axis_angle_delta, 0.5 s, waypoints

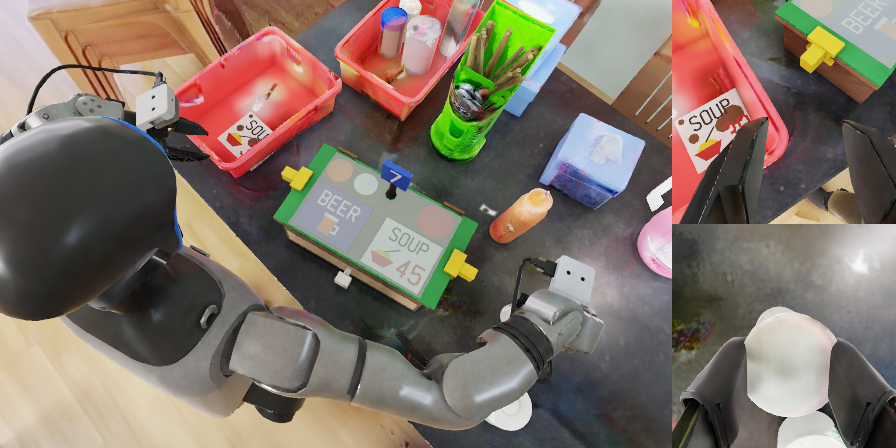R 228 -432 116, 35 1 -94, -2 -100 -1, 35. L 228 155 200, 44 -65 -62, -82 -57 2, 40. Camera -4 -202 809, 31 15 -94, 43 -90 -1

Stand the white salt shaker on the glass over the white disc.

right position: 5.5 5.8 6.7; rotation: -0.06 0.08 0.99 20.6; gripper: 1.9
left position: 0.0 0.0 0.0; gripper: 4.0
